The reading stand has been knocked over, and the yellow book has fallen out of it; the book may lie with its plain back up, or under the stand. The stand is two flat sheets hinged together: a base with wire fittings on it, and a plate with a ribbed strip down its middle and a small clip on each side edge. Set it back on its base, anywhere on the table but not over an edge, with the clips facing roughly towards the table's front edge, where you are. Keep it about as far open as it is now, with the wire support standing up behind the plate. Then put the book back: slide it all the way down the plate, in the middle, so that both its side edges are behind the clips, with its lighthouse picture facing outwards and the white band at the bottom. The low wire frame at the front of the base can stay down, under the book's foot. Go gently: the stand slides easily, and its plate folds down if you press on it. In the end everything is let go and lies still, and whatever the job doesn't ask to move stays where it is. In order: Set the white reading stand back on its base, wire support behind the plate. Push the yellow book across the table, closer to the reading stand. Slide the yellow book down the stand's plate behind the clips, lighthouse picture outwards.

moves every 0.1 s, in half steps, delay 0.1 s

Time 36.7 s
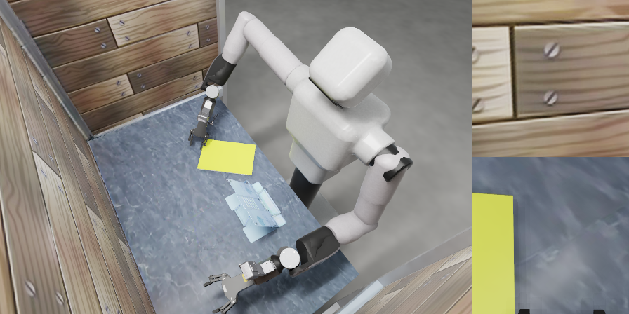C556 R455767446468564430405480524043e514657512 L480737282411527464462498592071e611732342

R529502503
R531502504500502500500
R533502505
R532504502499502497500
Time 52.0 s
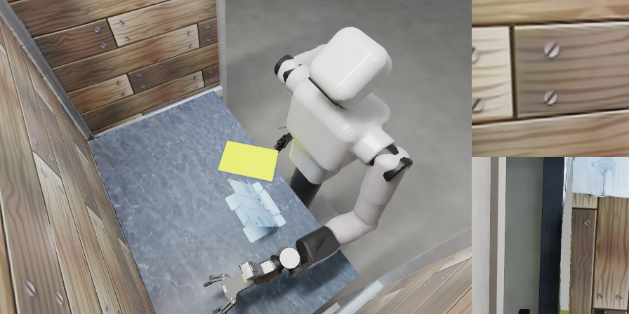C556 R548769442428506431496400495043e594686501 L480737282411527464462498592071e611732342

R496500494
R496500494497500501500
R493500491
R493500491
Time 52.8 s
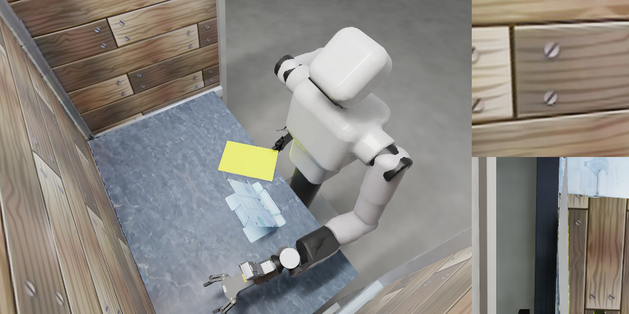C556 R545769439428503431498400498043e594689500 L480737282411527464462498592071e611732342

R495500491
R495500491
R497500492497498501500e508506490
R495500491e509508489
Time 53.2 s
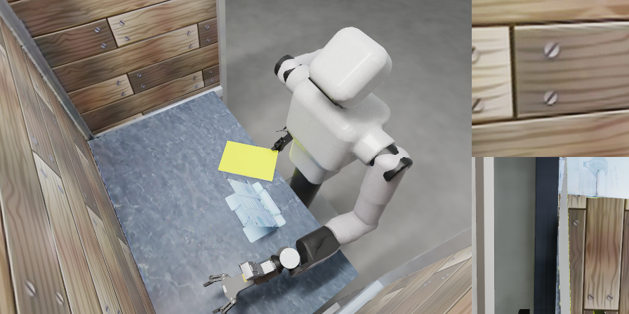C556 R544769438428501431499400499043e594690500 L480737282411527464462498592071e611732342

R493502497
hold
hold
hold
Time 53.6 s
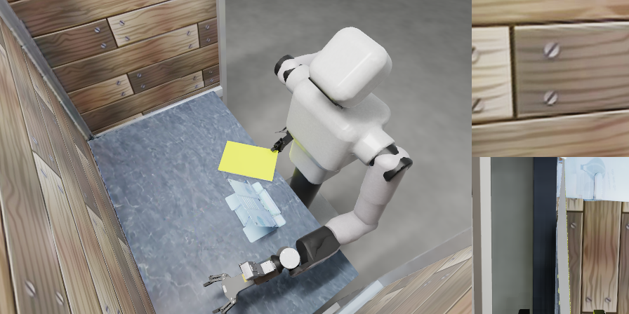C556 R544769437428500430500400500043e595690499 L480737282411527464462498592071e611732342

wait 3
R500498500499500502460
R500498500499500502460
R499500502500502500470
R501500503500500500490
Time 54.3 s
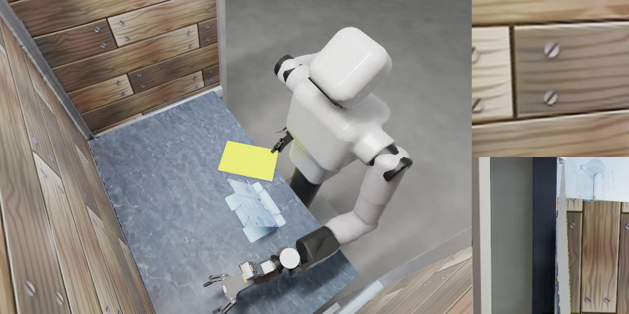C556 R543769437428500430500400500009e595690498 L480737282411527464462498592071e611732342

R499500502500500500494
R499500502500500500494
R500500500500500500494
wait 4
R496488498 L500500500500500500473
R492476499 L500500500500500500473
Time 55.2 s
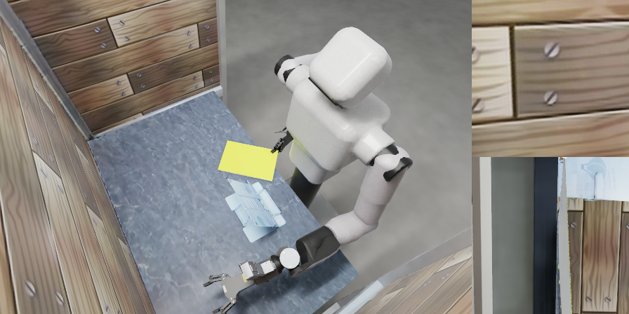C556 R543769437428500431500400500007e595690498 L480737282411527464462498592067e611732342

R490470498 L500500500500500500482
R490470498
R493478497
R487480499496496500494
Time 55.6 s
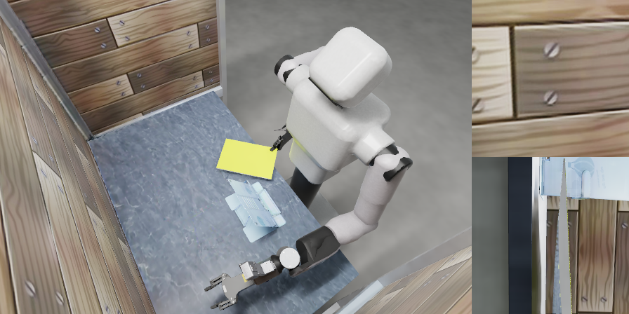C556 R542764437428500431499400500007e595686500 L480737282411527464462498592045e611732342

R483478500492494499494
R478474500492492499494
R479474498490492498494
R478476500490492498494
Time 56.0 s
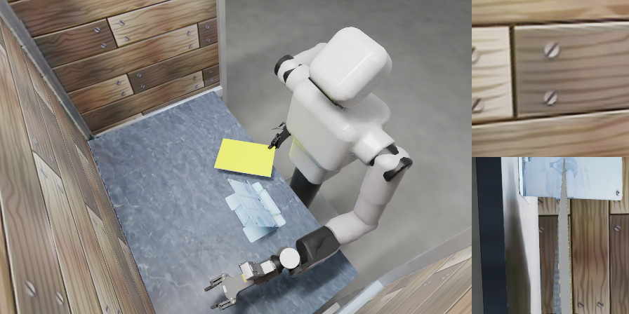C556 R539760437431498428498400505007e593684503 L480737282411527464462498592045e611732342

R479476498489492500494
R486482498493494501494
R482482497494496500494
R478480495491494496494
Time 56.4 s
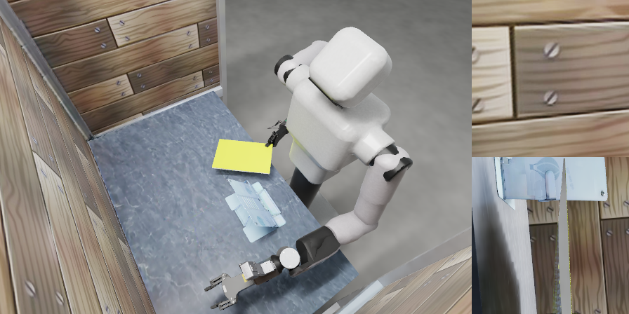C556 R535756437434494425496401511007e589683506 L480737282411527464462498592045e611732342

R476478495489492495494
R477480493491494496494
R477478493491494496494
R477478493489494495494
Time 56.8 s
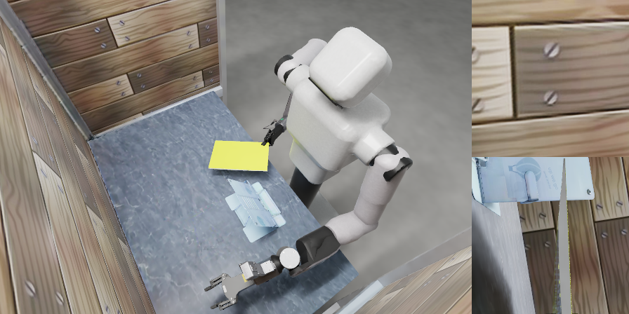C556 R531752436437491423492402518007e586683509 L480737282411527464462498592045e611732342

R483486495493494497494e497500501
R483486493493496497494e500500500 L501496503503500503500
R478482491491496494494 L502492505504502506500
R477480488490496494494 L504488506505502509500
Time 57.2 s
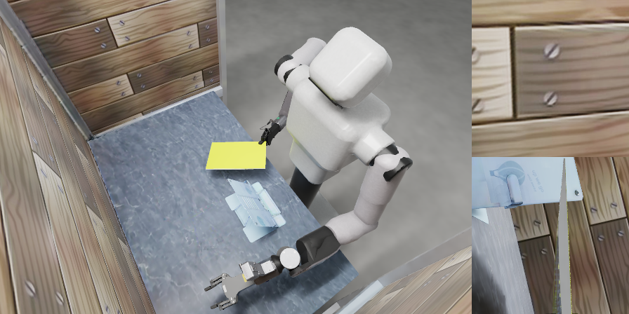C556 R527749435439489421488403523007e584682510 L480736282410526464462497593045e611732342

R477480488491494494494 L506488507506502507500
R477480487490494494494 L506488507506500507500
R477480488489494495494e497504501 L504490506506500507500
R477480487490494494494e503504497 L503490508505502509500e511500500
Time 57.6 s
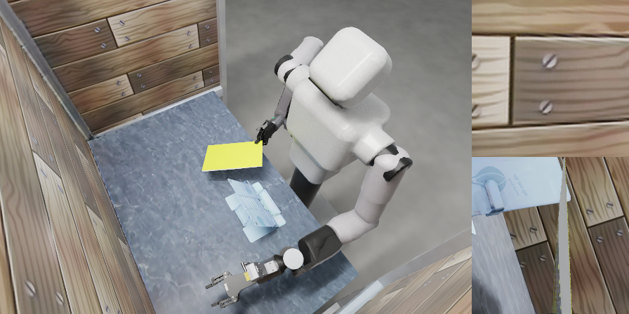C556 R523746433442486420482406529007e581682511 L481734283409523466463492593045e612732343

R476480486490496494494 L506488507505502509500e513498499
R476480484490498492494 L506490507506502507500
R477482482490496492494 L506488507506502507500
R479478483490494494494 L507486505505502509500
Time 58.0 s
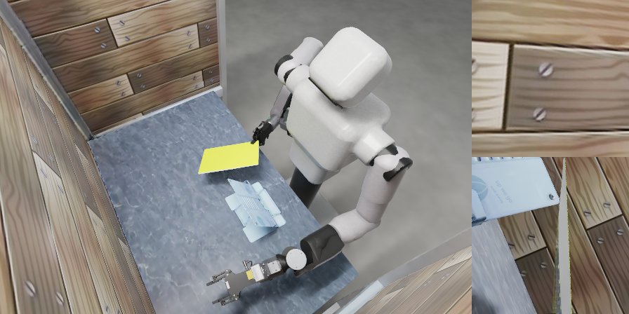C556 R519743430443484420475410535007e581683511 L482732285407520469466486593045e614732344

R482482486491496494494 L505490504505500509500
R483484484490496494494e507508492 L507492505506500507500
R482482482489496491494e510510491 L506490507506502507500
R477480482489498491494 L506486507505502509500
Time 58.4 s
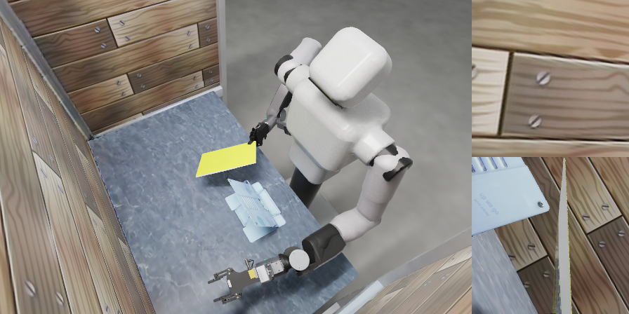C556 R515740427444482419469414540007e580684512 L483729286406516470467480592045e615732345

R480478481489496491494 L508486507507502509500
R482480480490494492494 L508488507507502509500
R486484486493496495494 L506492502504500506500e510498496
R487484484491496494494e502508496 L505492504504500506500e511498494
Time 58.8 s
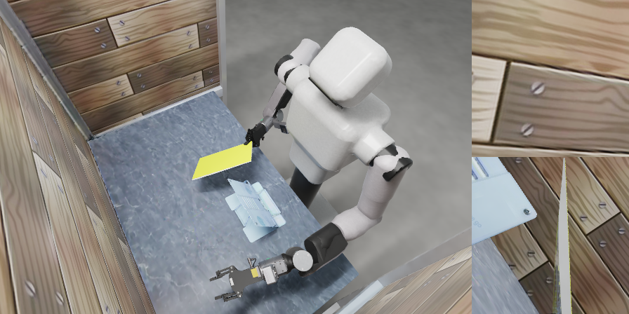C556 R512737424445481419462419545007e579685512 L484727287405511472470475592045e616732347

R486482481489496491494e500510496 L506488507506502507500
R482478480489498491494 L508488507507502509500
R483480478489496491494 L509486506507502509500
R487480478489494491494 L509490506505502509500
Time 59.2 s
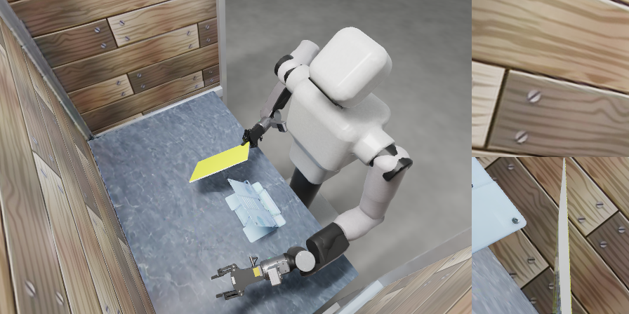C556 R508733421445479419455426550007e578686512 L485724289404507474473468591045e618732347

R488478476487494490494 L509488506505502509500
R488478476487494488494 L510488506507502509500
R489478474487494488494 L510486506507500509500
R491478475487494490494 L509486506507500509500e513498499
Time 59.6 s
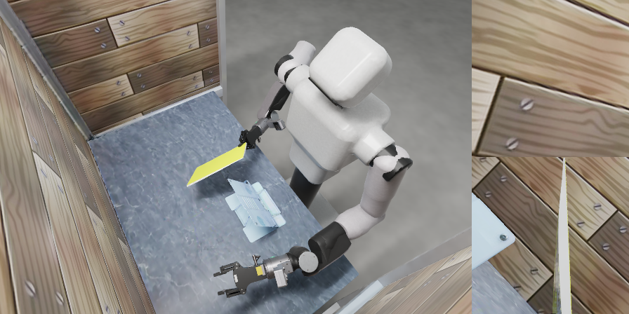C556 R506730417446477419449433554007e575687512 L487722290403502475476464590045e619731349

R492480477489494491494 L509486506507502509500e513496494
R492480477489494491494 L509490506506502507500
R492478477487494490494 L509488506507502509500
R493476475487494490494 L510484506507502509500
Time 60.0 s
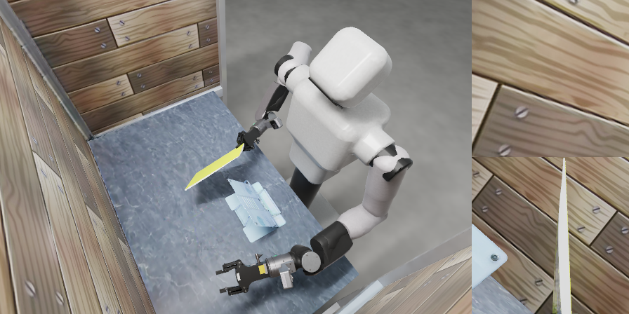C556 R503727413446474420442442558007e571689513 L488719291403497476480457588045e621731349

R493476475487494488494 L511486505507502509500
R496478479489494491494 L509488504505502509500
R496478479489494491494 L509490504505500509500
R495478476487496490494 L509488506507500509500e514496497
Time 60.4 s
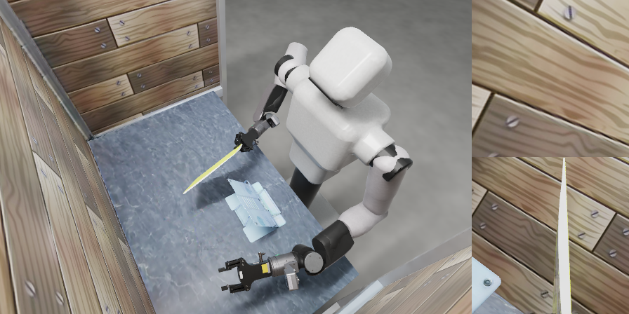C556 R501723410446472420437450560007e567690514 L490717292403492477483453587045e622731351

R495474474485494490494 L510486506509502510500e515496495
R493474475485494490494 L510488508507504509500
R495480481490494494494 L509490506504502506500
R497480480489494491494 L509490504506500507500
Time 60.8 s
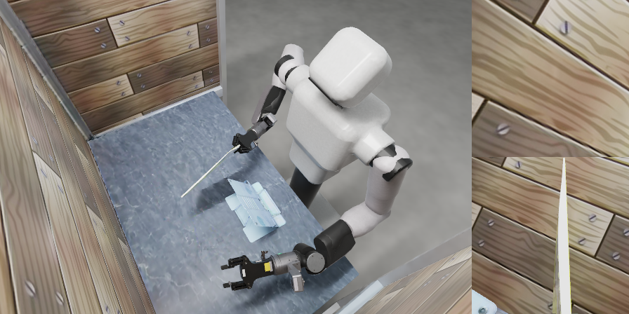C556 R499720406446469422432461562007e563692514 L492714293403487478488448584045e624731351

R496476479487494490494 L511486505507502509500
R496472477485494490494 L511486505509502510500
R495474476485494490494 L511484505509502510500
R499480480488496493494 L507488503505500509500e513496494
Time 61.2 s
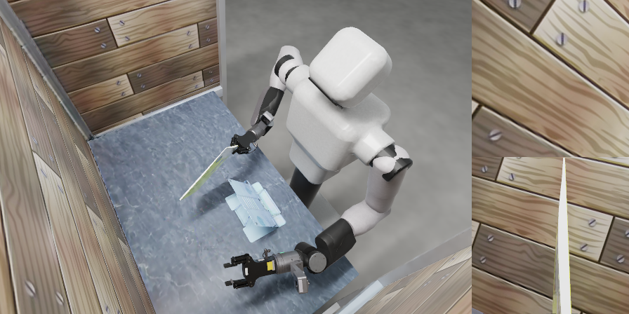C556 R498716403445467423428472563007e560694513 L493712294404483479493443582045e625730353

R493470474481494488494 L513482505508502512500e517496496
R488458465473492481494 L518478514513504516500
R488448456469488481494 L522472515515504521500
R488450456467488480494 L523470513515504521500
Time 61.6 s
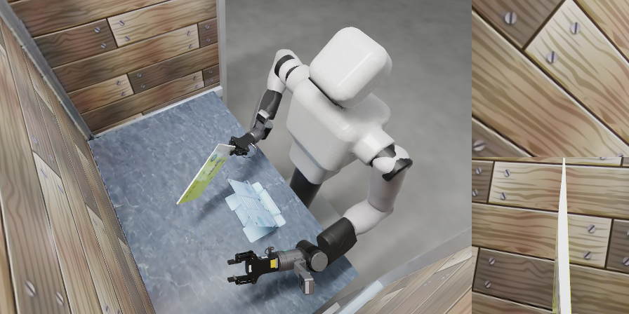C556 R495711398444463426424490564007e555698511 L496707296406474479501436577045e627730354

R488452456467488480494 L521470511515504521500e514496508
R489452457467488480494 L521468513517504522500e516496504
R491450458467486480494 L518472518516506519500
R491452458466486482494 L518470518515504521500
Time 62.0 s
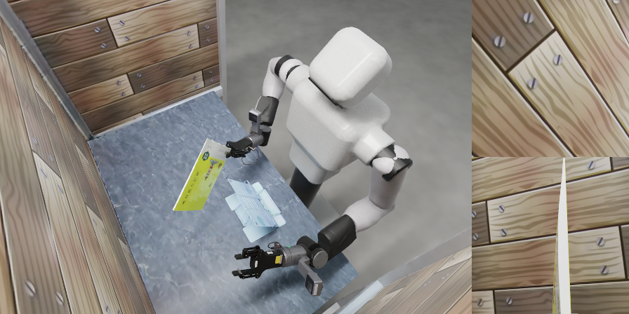C556 R492703390442456431420516558007e549705507 L501701298410462478513429569045e628729357

R493452458466484484494e485544462 L517470516515504521500
R493454458466484482494e486542460 L517470518517504522500e509496504
R492456462468484483494 L514470519517504522500e512496496
R495454459467482485494 L512470524515506521500
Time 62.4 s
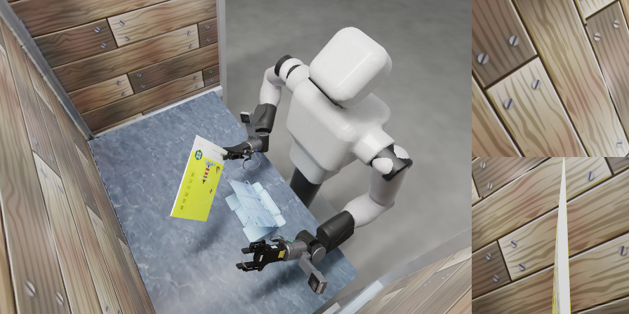C556 R489696382442450436419540543007e545712500 L504694301417451475527424560045e629729360

R495454459467482486494 L513468522515506521500
R497454460467480486494e485536451 L511468520515504521500
R498454462468480487494e490534451 L506468522517504522500e501500498
R497456464468480487494 L502468527517504522500e500500489
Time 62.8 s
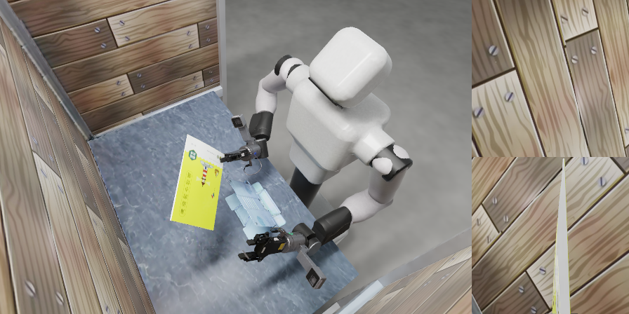C556 R487689375443443440421557522007e539719491 L507688305424441472540423550045e628729362

R495458464468478489494 L494466536513508520500
R495458465468478489494e491528447 L489464537515506521500
R494458467468480489494e505530446 L485462537517504522500
R491460475468480489494 L482462538519506523500e470510488
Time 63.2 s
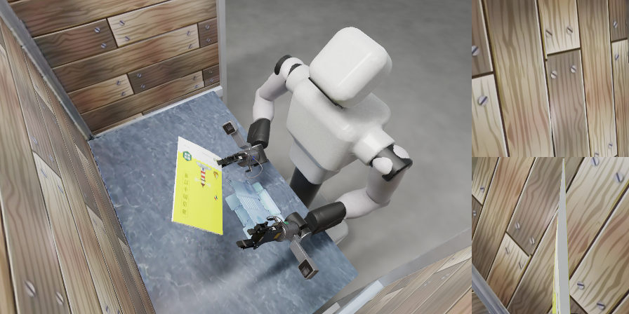C556 R486682368446437445426567496007e536724482 L506681312432434468553425540045e626730362

R494470483478486495494 L485474526513504516500e485508464
R500482489489492500494e509512478 L487486521501504507500
R500490494494496500494e515510484 L493494512500502504500
R496492498493498497494 L497496507
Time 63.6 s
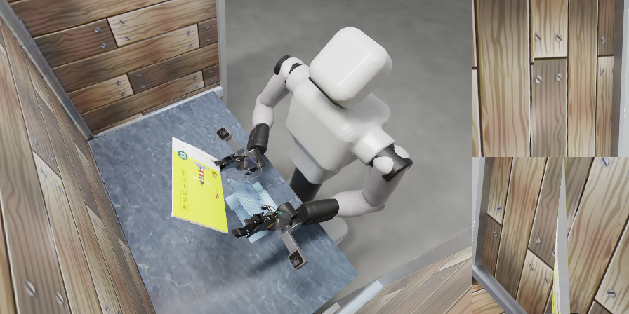C556 R484678364447432448430569481007e536727476 L503677316438430465561429534045e622731359

R499492497494496498494 L496494505503500503500e499502470
R502490496494496500494 L496494505503500503500e498502462
R501490498494498500494 L493494512501502503500
R499490497494498500494 L496494509503502503500
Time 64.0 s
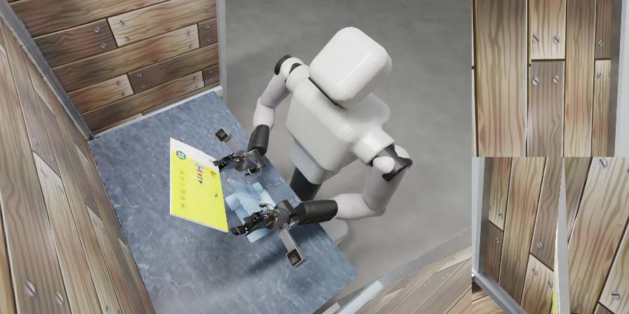C556 R484677364447432450432570478007e537728474 L503676317439430463563429532045e622731356

R500490496494496500494 L497494507
R500490496496496500494 L496494505503502503500e494502478
R499490497496496500494 L496494505e493502474
R501490498494496500494 L496494509500502504500
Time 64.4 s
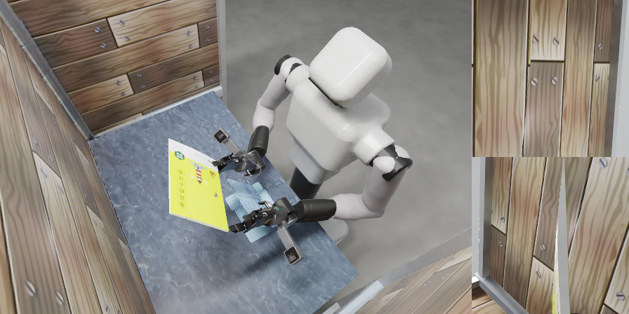C556 R483677363447431450433570474007e537728473 L502675318440429462564430530045e621731355

R501490498494498500494 L497494507
R501492498 L496496505
R501494498 L497498503e495500485
R503494499 Le497500486
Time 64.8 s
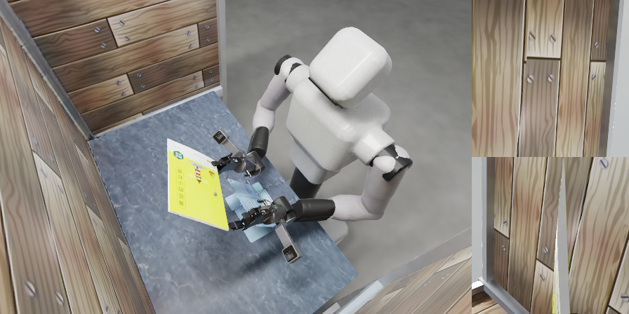C556 R483676363447431451434570472007e537729472 L502674319441428462566431529045e620732353

R503494499
R504494502
R504494502
R502496501
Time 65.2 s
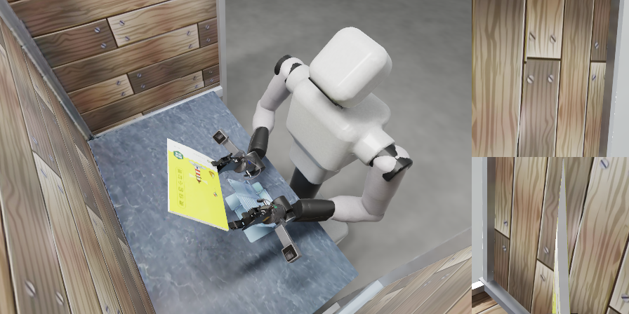C556 R483676363447430451434570472007e537729471 L501674319441428462566431529045e619732352

hold
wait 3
L474476485502500501500
L447450472504502502500
L450438469
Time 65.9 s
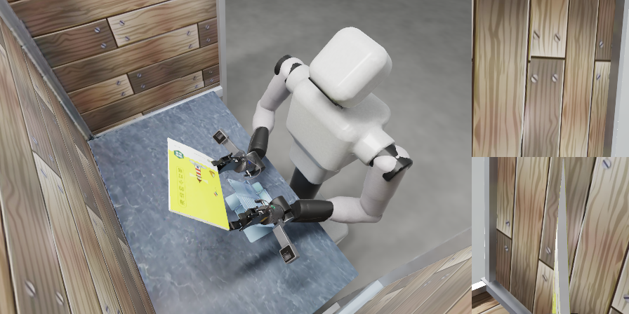C556 R483675363447430452434569472007e537729471 L498672318441429462565430528045e617732351

L461444473
L480470485e471498471
L496486494e491498479
L500500500
